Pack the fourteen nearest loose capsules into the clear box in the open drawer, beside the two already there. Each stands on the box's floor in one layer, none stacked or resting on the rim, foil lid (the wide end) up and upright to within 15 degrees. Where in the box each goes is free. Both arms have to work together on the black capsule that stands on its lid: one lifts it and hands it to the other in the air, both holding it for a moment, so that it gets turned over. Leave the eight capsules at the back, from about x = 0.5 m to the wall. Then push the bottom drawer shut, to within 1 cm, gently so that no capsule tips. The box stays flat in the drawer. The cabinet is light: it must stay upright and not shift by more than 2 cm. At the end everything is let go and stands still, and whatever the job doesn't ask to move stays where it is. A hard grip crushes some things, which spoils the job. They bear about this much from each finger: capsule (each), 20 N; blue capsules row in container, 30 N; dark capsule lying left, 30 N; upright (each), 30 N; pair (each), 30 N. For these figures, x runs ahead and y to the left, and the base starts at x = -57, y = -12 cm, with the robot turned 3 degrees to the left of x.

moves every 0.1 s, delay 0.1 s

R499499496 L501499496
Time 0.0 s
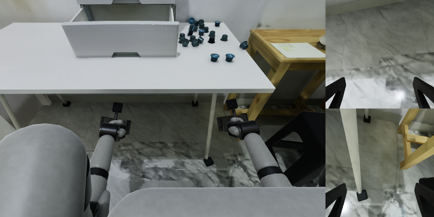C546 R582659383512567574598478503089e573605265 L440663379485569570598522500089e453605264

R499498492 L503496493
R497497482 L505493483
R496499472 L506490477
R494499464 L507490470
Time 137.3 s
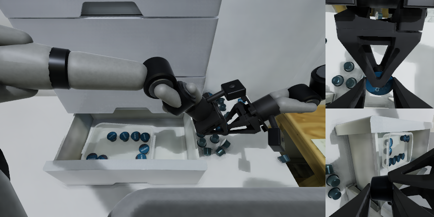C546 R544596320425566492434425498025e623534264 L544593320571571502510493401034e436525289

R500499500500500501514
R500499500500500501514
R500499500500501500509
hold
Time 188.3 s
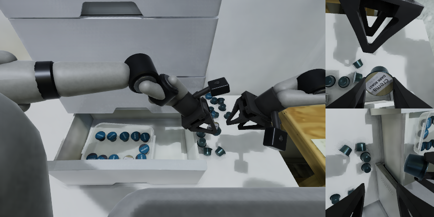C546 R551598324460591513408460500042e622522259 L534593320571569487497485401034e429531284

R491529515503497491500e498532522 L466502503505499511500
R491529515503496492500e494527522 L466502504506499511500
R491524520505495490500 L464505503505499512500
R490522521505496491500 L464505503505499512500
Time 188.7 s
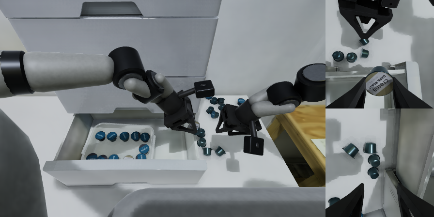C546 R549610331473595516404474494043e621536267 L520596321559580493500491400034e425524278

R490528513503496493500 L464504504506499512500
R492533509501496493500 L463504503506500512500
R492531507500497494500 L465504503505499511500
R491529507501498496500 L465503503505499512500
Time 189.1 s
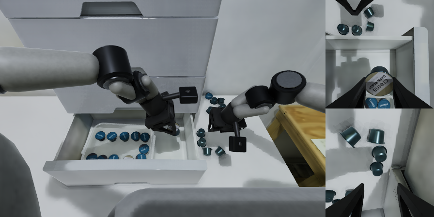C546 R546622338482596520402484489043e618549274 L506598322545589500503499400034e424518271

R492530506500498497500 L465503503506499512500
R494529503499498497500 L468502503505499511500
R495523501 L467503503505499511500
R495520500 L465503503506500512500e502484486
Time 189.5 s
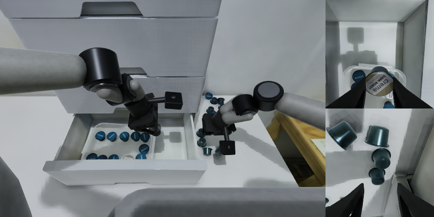C546 R544631341485597521402488487043e614557277 L494600323532595506504505400034e423515267

R497518499 L468503502505499511500e503485488
R496514497 L468505508506499511500
R496510497 L465508512508498512500
R496507496 L474509506504498509500
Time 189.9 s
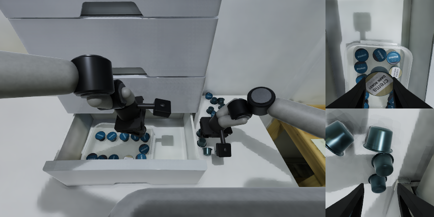C546 R544636342486597521401489487043e612562278 L482603323517598512502512401034e423511263

R497504496 L483512506503499505500
R498503496 L486515508503499504500
R498503496 L488519504501499504500
R498502496 L495511502
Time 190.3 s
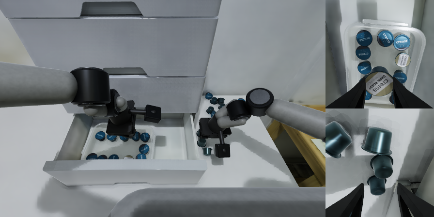C546 R544637342486597521401489487043e612562278 L475609325508598516503516401034e423512263

R498502496 L498509503
R499502497 L497510504
L498511503
L499509502
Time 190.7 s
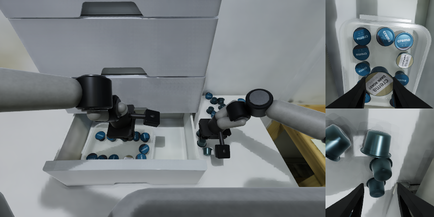C546 R543638341486597520402488487043e612563278 L473614326507598516503516401034e423515266

L500508502
L499506502
L499506502
L499506503
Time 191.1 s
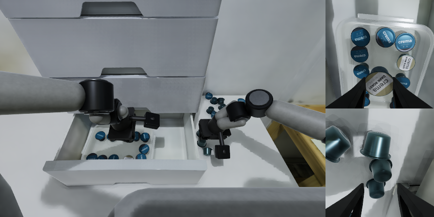C546 R543638341486597520402488487043e612563278 L473616327507598516503516401034e423516267

L499506502
L500503502
hold
hold
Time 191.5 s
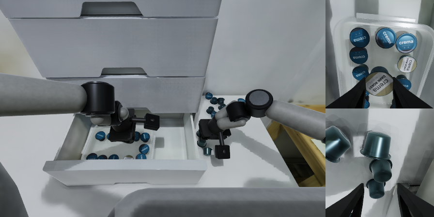C546 R543638341486597520402488487043e612563278 L473618327507598516503516401034e423518268

hold
hold
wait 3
R499501500 L500502500
R499503500 L500505501
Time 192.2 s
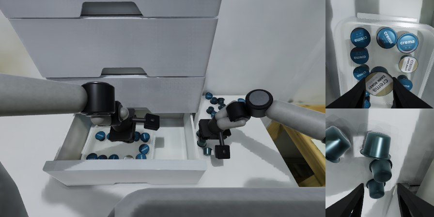C546 R543638341486597520402488487043e612563278 L473618327507598517503517401034e424518269

R498508501 L501513502
R497512501 L502519503500501499500
R496513501 L503521503
R496511501 L503518503500500499500
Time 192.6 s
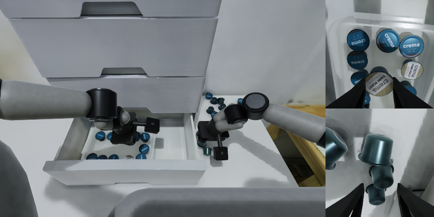C546 R542643342486597520402488487043e610566278 L473626328507598517502517401034e424522272

R497507502 L503512502
R498504501 L503508503
R499502501 L501507505
R500501501 L501507504
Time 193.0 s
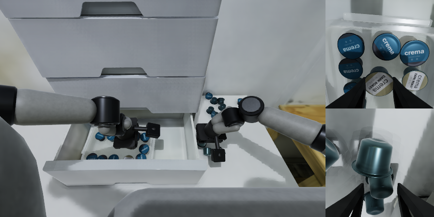C546 R542646342486597520402488487043e609568279 L474631329508598516502516401034e424526275

L501503503
R500499501500500500495 L502502503
R500499501500500500495 L501503504
R500499501500500500495 L501505504
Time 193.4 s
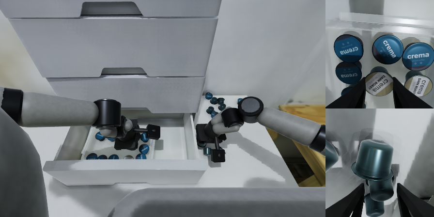C546 R542646342486597520402488487039e609568279 L474634329508598516502516401034e425528276

R500499501501500500495 L501503503
R500499501501500500495 L501501503
R500499500500501500495 L501499503501500499514
R500499501500501500495 L501498503
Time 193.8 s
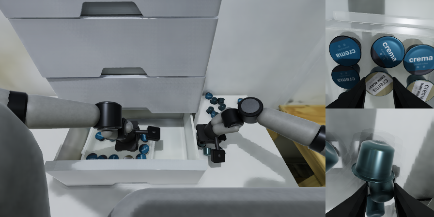C546 R542646342486597520402488486032e609569279 L474635329508598516502516401039e425529277

R500498501500500500495 L500497503
R500498500500500500495 L499497503501500500495
R500498501500500500495 L499497503
R500499501500500500495 L500498502
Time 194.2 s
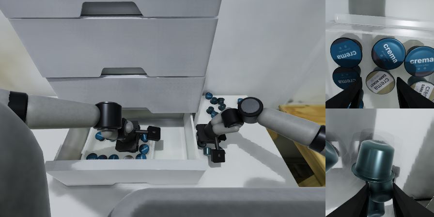C546 R542646342486597520402488487028e609569279 L474635329509598517502517401042e425529277

R499499500500500500508 L500498501
hold
hold
hold
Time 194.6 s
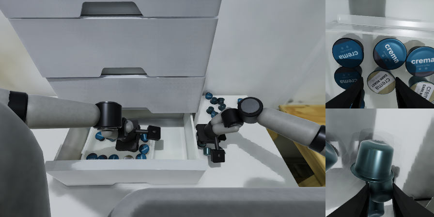C546 R542646342485597520402488486028e609568278 L474635330509598517502517401042e425529276

R500495500 L500495500500500499500
R501491499500501502500 L500491499500500498500
R503482499499501505500 L500482496499500495500
R504475498499501507500 L502473495499501493500
R506467500499502510500 L502463493498501490500
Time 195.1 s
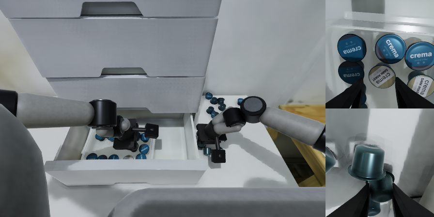C546 R541641340479596517403481488028e611565277 L474630329514597517502517402042e423525271

R505465496499502513500 L500457492498500489500
R506472495498502515500 L500457492499500489500
R506479494498502515500 L502460492499500489500
R505488494498502510500 L503472492498500492500
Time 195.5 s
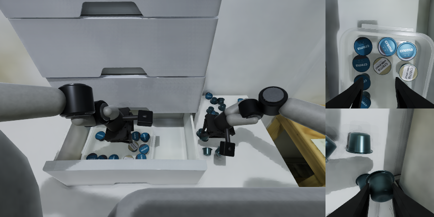C546 R542629339459590516409460492028e616558274 L475614327530594516504516401042e420516260

R503489490497502512500 L510475493498501490500
R501484491496502518500 L519473491497502486500
R505484491496503519500 L528475491498502483507
R504485489496503519500 L533482492498502482507
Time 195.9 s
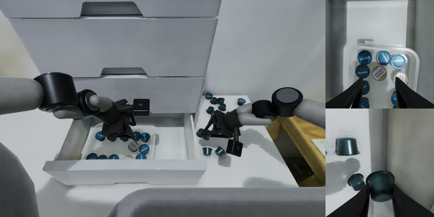C546 R541623336440579513420440496028e620555270 L481604325547587515505514401045e419513254

R505487489496503518500 L538488491497502482507
R505486490496503517500 L538492491497502482500
R504491493497501511500 L528495493498502488500
R505491493497502512500 L528495493498502487500
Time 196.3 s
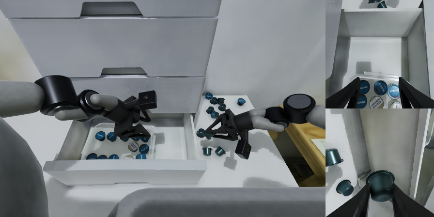C546 R541618333425565511435424502028e622553266 L492600324564576512506511401051e419515255

R503485493497503517500 L533492494498502483500
R505485491496503518500 L534493493497502481500
R505486490496502518500 L530495494496502481500
R505486491496503519500 L526495496496502481500
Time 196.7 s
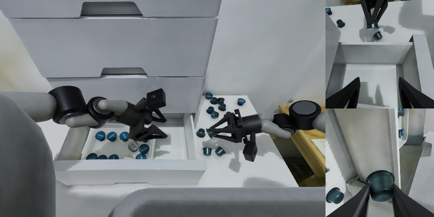C546 R542612330412545511455411507028e623553264 L505597322580559509505508400051e418520259

R504487491495503519500 L526495495497502481500
R504487491495503519500e501518488 L525496495497502481500
R504486492496503519500e500530481 L525496495497502481500
R501489487495502520500 L526495495497501481500
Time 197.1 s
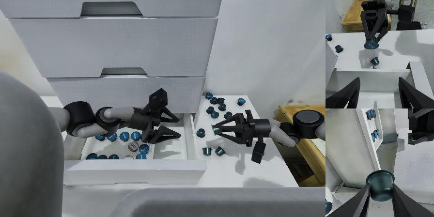C546 R545604329403518515484402513028e623560259 L516595321594533505504505400051e418531266

R498490484494501521500 L526494495496502481500
R498487487494502521500 L526495496497502482500e504536512
R500485490495503521500 L526496495497502485500e505536510
R500491494498502513500e488528483 L517498493497502491500
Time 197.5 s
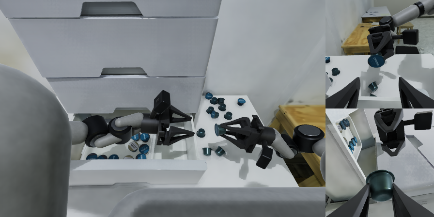C546 R544600324401495516508403521028e621572252 L524593321599511504504502400051e419541270

R500493495498502511500e488524486 L514499495498501495500
R501492496498502511500 L514498499500501496500
R502494495498501510500 L517496498500501495500
R502495497498501507500 L512498498500501496500
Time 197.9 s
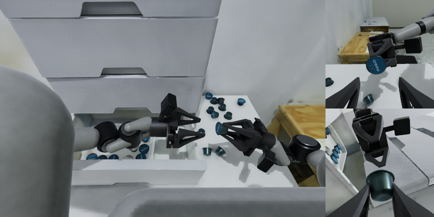C546 R544596322404478518526407524028e616581246 L531592319600502502502500400051e421549273

R502495498498501506500e488517490 L509499499
R501495497499501506500e485520488 L508499500
R501498497499501506500 L509498499
R501498497499501505500 L509499499
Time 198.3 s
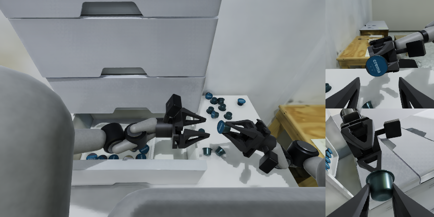C546 R544594321407470520535410525028e612587243 L534592320600500502502501400051e422551274

R501497499499501504500e490511493 L507499499
R500496498499500504500e487514492 L506499498
R501498498499501504500 L506500499
R502499499 L505500498
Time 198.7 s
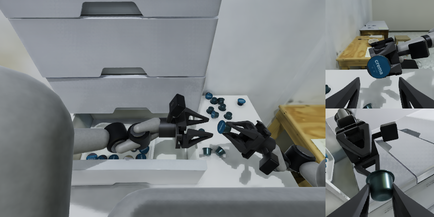C546 R544592320408465520539412526028e609590241 L536592320600500502502501400051e423552275

L503500498
L502500499
hold
hold
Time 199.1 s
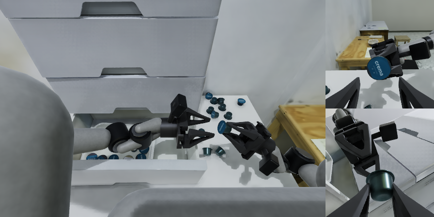C546 R544592320409464521541412526028e609591240 L536592319600500502502501400051e423552276

hold
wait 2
L502499500
L504498500
L509497500
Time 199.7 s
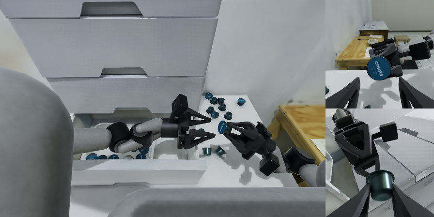C546 R545592320409464521541412526028e609591240 L537592319600500502502500400051e424553276

L511496500
L510495499
L508496499
L507497499
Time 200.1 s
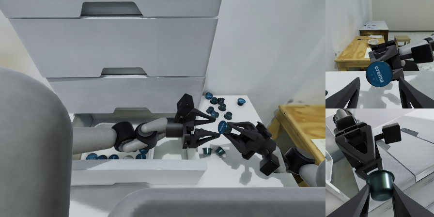C546 R545592320409464521540412526028e609591240 L541592320600501502502500400051e425554278

L508496499
L507496500
L505496499
L504497500
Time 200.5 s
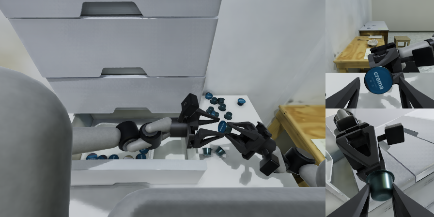C546 R545592320409464521540412526028e609591240 L543591319600500502502500400051e426555279

L503498500500500500495
L502498500500500500495
L501498500500500500495
L501498500500500500495
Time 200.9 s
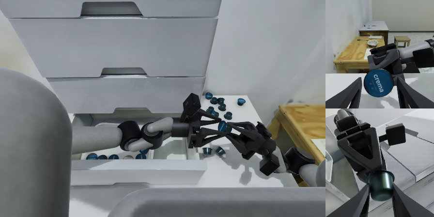C546 R545592320409464521540412526028e609591240 L544591320600500502502500400046e426556279

L501498500500500500495
L500497500500501500495
L500497500500501500495
L501498499500500500495
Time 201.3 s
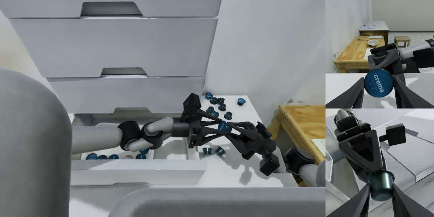C546 R545592320409464521541412526028e609591240 L544591320600501502502500400037e426556279

L501498499500500500495
L500498500500500499495
L500499500500500500495
L501499499500500500508
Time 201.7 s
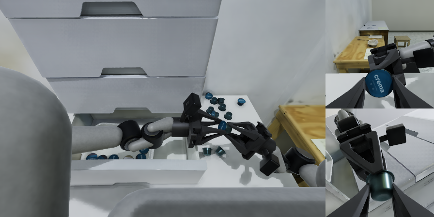C546 R545592320409464521541412526028e609591240 L544591320600501502502500400035e426556279

hold
hold
hold
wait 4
R499499500500500500514
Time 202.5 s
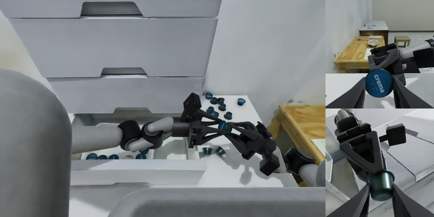C546 R545592320409464521541412526028e609591240 L544591320600501502502500400036e426556279

R499499500500500500513
R499499499500499500508
hold
hold
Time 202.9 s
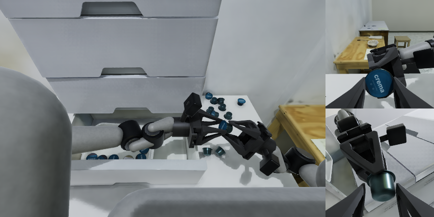C546 R545592320409464521541412526040e609591240 L544591320600500502502500400036e426555279

hold
R504500499499500499500 L495499500500500501500
R507502499 L491500501500500502500
R512506498495500497500 L482502501500500507500
R517509498493501496500 L476501500500501510500
R517512501490501494500e512485496 L468501502500501513500
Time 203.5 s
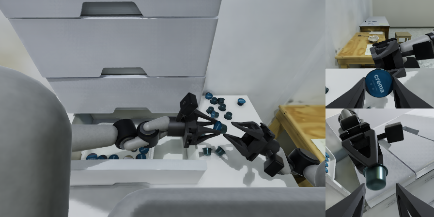C546 R549594320408468523538413530040e612588240 L539592320600508502502500400036e424550277

R514515504488501493500e512483499 L463504504500500515500
R509512503491501494500 L472502502500500511500
R506512507490500493500 L472502502500500512500
R503514511488500493500 L468503501499501515500
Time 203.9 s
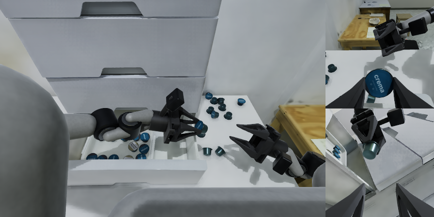C546 R554599322406479529532415542040e616581241 L526595321596527502502500400036e420538271

R501512509490500493500 L471501503500500512500
R501509511490500493500 L471501504501499512500
R499512512487500492500 L468503500499501515500
R500509511490500493500 L471501501500501513500
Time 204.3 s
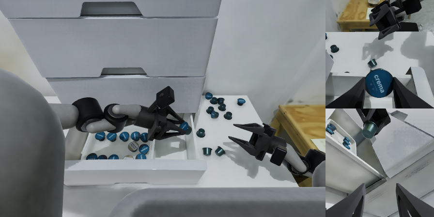C546 R554605327405494532524421556040e621573245 L514597321589545501502499400036e418529266

R500509511490500493500 L470501504501500513500
R499512513487500492500 L468503502500500515500
R501509511490500493500 L472502502500500512500
R502508513491501493505 L472501501500501512500
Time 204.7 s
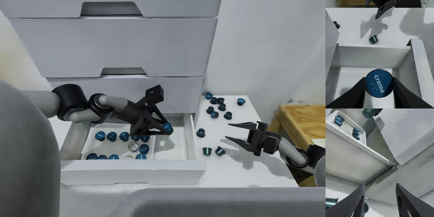C546 R554609331406506532518427566040e623568250 L503598323581559502503500400036e418522261

R501513513487501492505 L468504500500501516500
R501510510490500494500 L473502502501500513500
R502507512490500494500 L474501501500500512500e498493489
R501511513487501492500 L468503500499501515500e498493490
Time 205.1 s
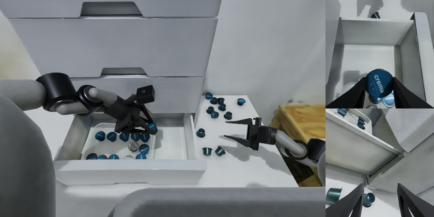C546 R554614336407521531512438578043e623564253 L491600324566575502502500400036e418517256

R499507510491501494500 L473502502500500512500
R499506510491500495500 L473503500499500512500
R498510510486500493500 L468503501499500515500
R498505509490500495500 L472502502500500512500
